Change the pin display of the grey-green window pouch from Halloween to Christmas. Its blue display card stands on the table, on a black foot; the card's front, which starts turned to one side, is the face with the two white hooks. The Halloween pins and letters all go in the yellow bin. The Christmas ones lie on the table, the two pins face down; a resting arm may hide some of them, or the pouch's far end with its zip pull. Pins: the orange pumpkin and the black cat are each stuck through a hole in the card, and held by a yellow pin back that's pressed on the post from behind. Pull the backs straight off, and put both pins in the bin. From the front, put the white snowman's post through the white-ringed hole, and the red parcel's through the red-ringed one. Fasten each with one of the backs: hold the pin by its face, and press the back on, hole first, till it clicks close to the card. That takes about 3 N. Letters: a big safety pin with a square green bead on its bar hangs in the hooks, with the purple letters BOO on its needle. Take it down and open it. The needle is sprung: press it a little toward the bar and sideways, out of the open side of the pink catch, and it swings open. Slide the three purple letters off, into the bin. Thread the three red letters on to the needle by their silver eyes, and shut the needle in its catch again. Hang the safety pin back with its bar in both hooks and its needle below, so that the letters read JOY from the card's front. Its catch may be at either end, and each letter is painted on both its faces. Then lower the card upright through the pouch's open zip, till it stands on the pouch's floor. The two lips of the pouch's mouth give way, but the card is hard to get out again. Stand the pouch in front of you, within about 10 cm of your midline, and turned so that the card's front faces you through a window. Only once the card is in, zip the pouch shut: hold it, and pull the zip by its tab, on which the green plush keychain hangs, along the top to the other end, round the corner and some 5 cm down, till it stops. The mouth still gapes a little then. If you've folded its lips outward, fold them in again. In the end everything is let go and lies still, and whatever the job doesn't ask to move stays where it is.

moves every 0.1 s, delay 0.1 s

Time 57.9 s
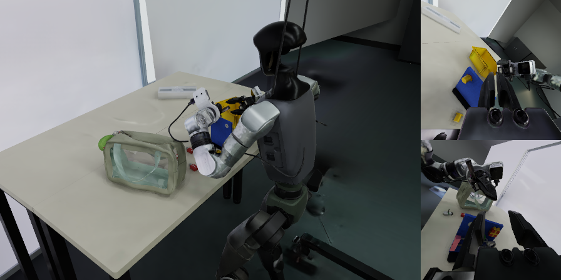C531 R517648558418480446461451578038e591639576 L510645552531523592580442487006e503654474

L494516474491502512500
L492519471490502513500
L492517474492501512500
L491517474492501512506
L490519471491501513506
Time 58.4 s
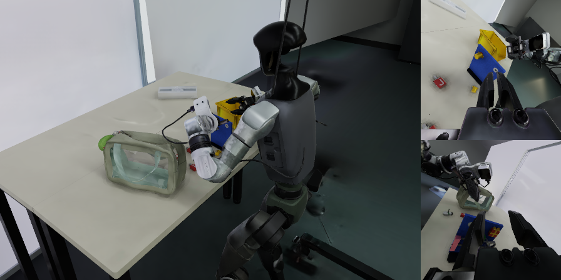C531 R517648558418480446461451578038e591639576 L508653540530540587588453491006e503650464

L490518474491501512500
L491517473491501513500
L489519470490502514500e505482473
L489517474491501513500e505482476
L488515475492501514507
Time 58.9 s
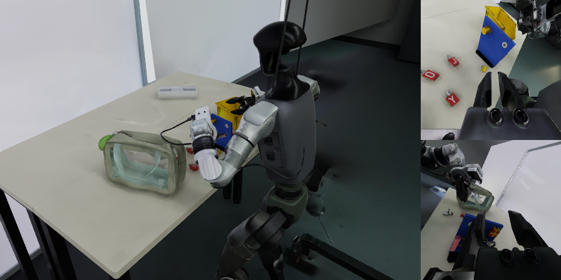C531 R517648558418480446461451578038e591639576 L506662527525557578594467494010e505645453

L489517472492501514507
L489516474492501513500
L488514477493501514505
L487513477492501514500
L488515475491501514500
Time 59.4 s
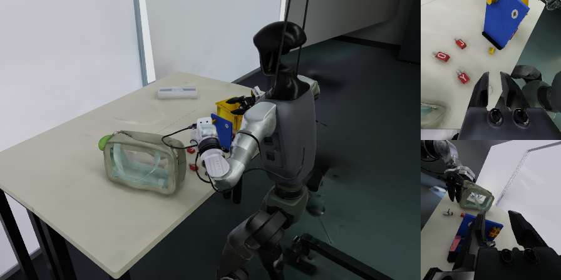C531 R517648558418480446461451578038e591639576 L504669516518569570598480494019e510638445

L489508485495501511500
L490506487496501509500
L490507487496501508500e504486492
L491508486495501508500e504485492
L491506489496500508500
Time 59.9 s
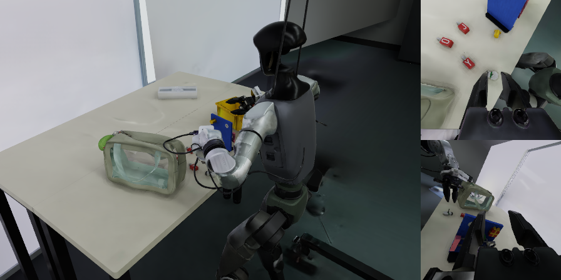C531 R517648558418480446461451578038e591639576 L502674509512576564599490493021e513634440

L491505491497499507500
L492505491497500506500
L493504491497501506500
L493504490496501506500
L493504491496500506500
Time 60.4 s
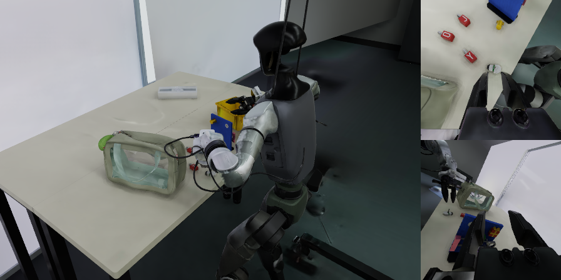C531 R517648558418480446461451578038e591639576 L501676505508579561600496493021e515631438

L494503494498500505500
L495501496499500503500e499492499
L495500497e498492499
L495500498
L495501498
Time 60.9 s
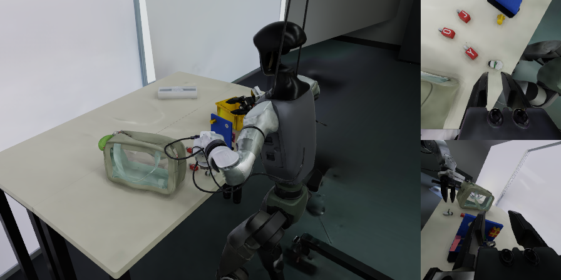C531 R517648558418480446461451578038e591639576 L500677504506580560600498492021e515629438

L496501497
L496501498
L497500499
L498501499
hold
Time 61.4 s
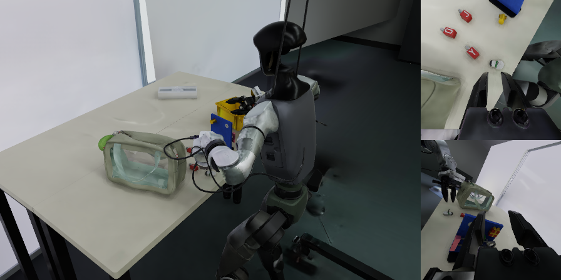C531 R517648558418480446461451578038e591639576 L499677504505580559600499492021e515628438

hold
hold
hold
L504507506
L507515511
L509520515
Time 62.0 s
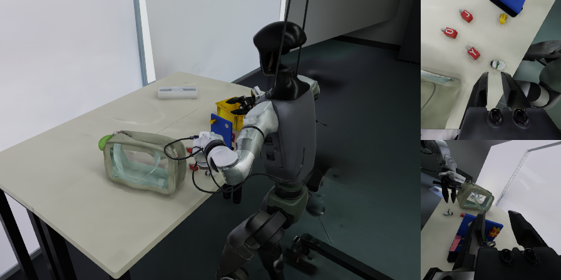C531 R517648558418480446461451578038e591639576 L499678505504580560600501492021e514629438

L513525513
L510521509
L508517505
L504509503
L503505502
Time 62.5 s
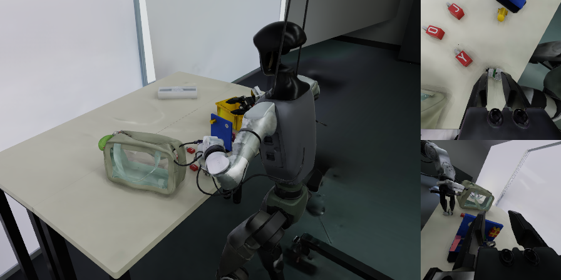C531 R517648558418480446461451578038e591639576 L502685510505581559600500492021e512636442

L502501501499500500479
L501500501500500500479
L502499501500500500491
L503499502
L503499501
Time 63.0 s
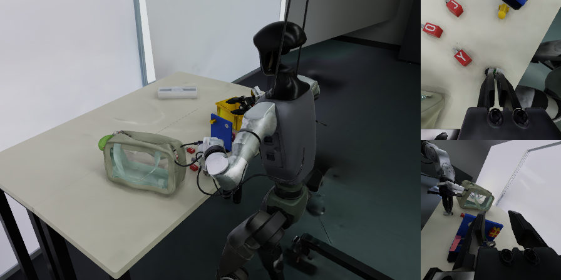C531 R517648558418480446461451578038e591639576 L502686510504581558600500493004e511637443

L502499501
L501484502501502500498
L501470502501503501498
L500461502502503502498e490474497
L500463504504508506498e493472496
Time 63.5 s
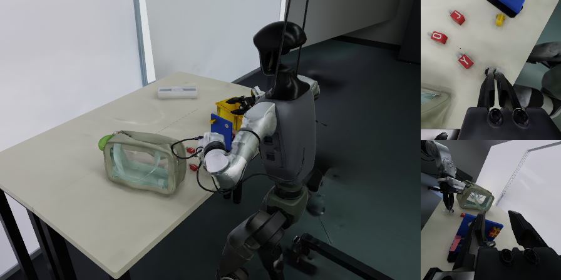C531 R517648558418480446461451578038e591639576 L502680510505581559600501491004e511634442

L501467507507513508498
L501471510510517510498
L499475510510518512498
L497477510509518514498
L497477510509518514498
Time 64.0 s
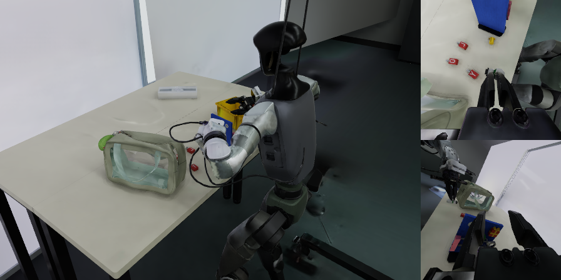C531 R517648558418480446461451578038e591639576 L504668513509576565595513471004e510626440

L498478508509518513498e501488498
L498478508509518513498e501489498
L497478508509517513498
L497477509509517513498
L497478508509517513498
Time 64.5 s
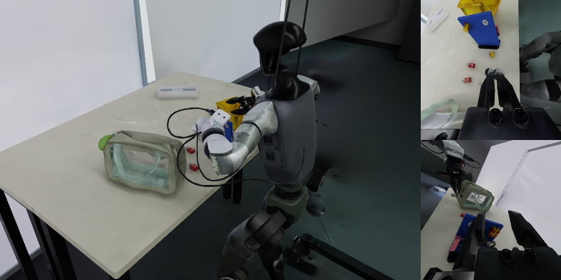C531 R517648558418480446461451578038e591639576 L505659516515569571580534450004e510622440

L497479507509517513498
L498480507508517513498
L498481508508517513498
L498484509508517512498
L499487509508517511498
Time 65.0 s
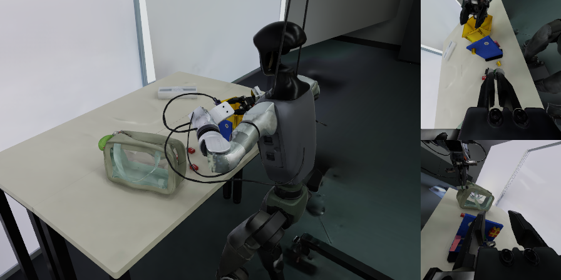C531 R517648558418480446461451578038e591639576 L506649520523563574555555437004e507622442

L500490509507517511498e488490510
L500492509506516510498e488494511
L500494510507516510498
L500496511507516509498
L501500512506516509498
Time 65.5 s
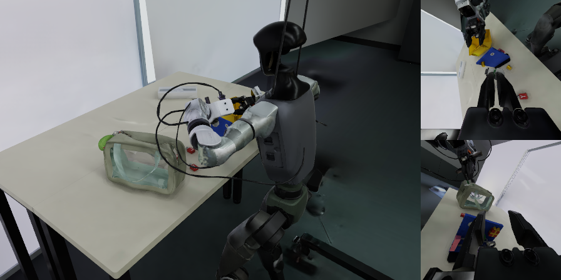C531 R517648558418480446461451578038e591639576 L507644526533558575525571434004e502622447

L500502513506516510498
L500503513506516511497
L499503513506516511497
L499502514506516511497
L499501515507516511497
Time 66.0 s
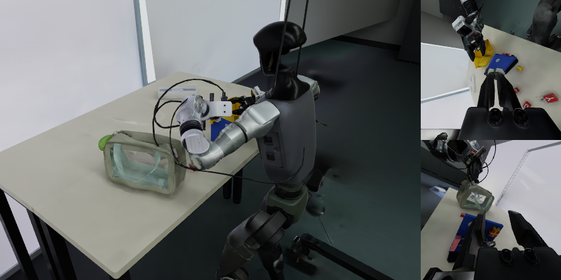C531 R517648558418480446461451578038e591639576 L509643532544555571496580440004e495631457

R496499498504493500500 L499501515507516512497
R493497495508486500500 L499500515507516512497
R490497496509482500500 L499500515507516512497
R491500495509481499500 L500500515507516511497
R492501497508483499500 L499500514507515511497
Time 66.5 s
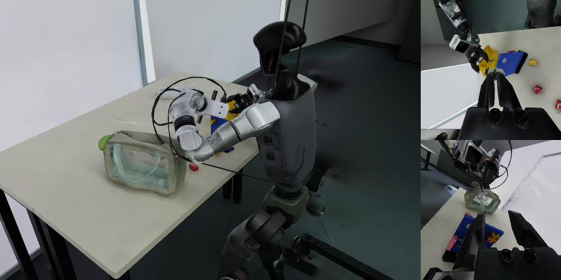C531 R515647556429486431449443564038e585639578 L510643539552556565468583454004e491635470

R493501498507485499500 L499499512506513509497
R494501499505488499500 L498499510505510507497
R496500499503493499500 L499498506503506504497
R496501499502494499500 L499497506504506504497
R496500499504492500500 L499496508504507505497
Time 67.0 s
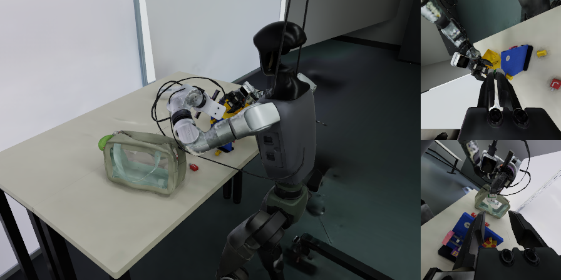C531 R513647554445494417437438546038e575640579 L511644543557557559452581467004e490635480

R493499499504490500500 L500496510505508506497
R494499499505491500500 L499497509505508506497
R496499500502495500500 L499497506503505504497
R498499501 L499496503502502502497
R498498501 L498496502
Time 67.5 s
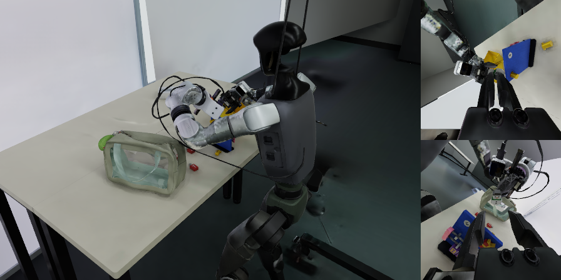C531 R512648553455499411432436535038e569640578 L511644546559559556444579476004e490633486

R497497501 L499495502
R497497500 L499495502
R497497500 L499495502
R498498500 L499495502
R499498500 L499496501
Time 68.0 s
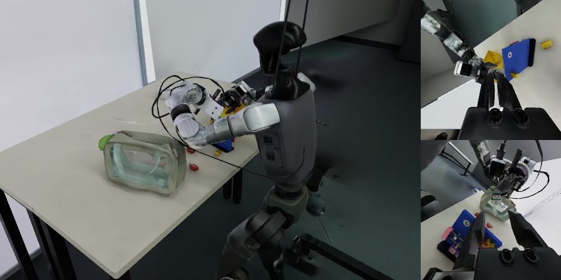C531 R511647554455499411432436535038e568640578 L511644546558559556443579476004e490633486

L500498501
hold
hold
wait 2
R498499495
R495498489499501500500
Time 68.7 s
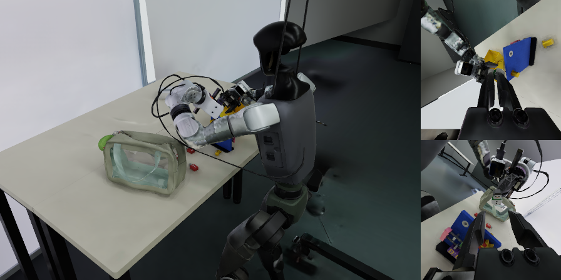C531 R511647553455497411433435536038e568640578 L511643546558558557443579477004e490633486

R495499484499500500495
R495500482499500499495
R497500484
R499501486
R500501492
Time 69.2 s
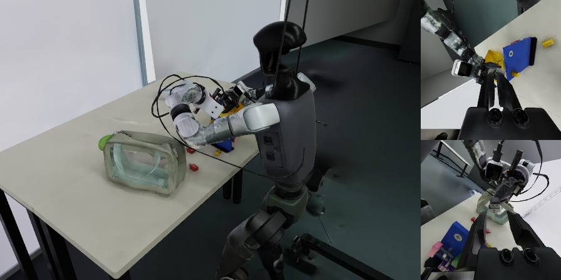C531 R508645548454495412434436538034e569639579 L511643546558558557443579477004e490633486

R501502496
R501503498500499500475
R501503499500499500475
R500502500500500500486
R500501500500500500489
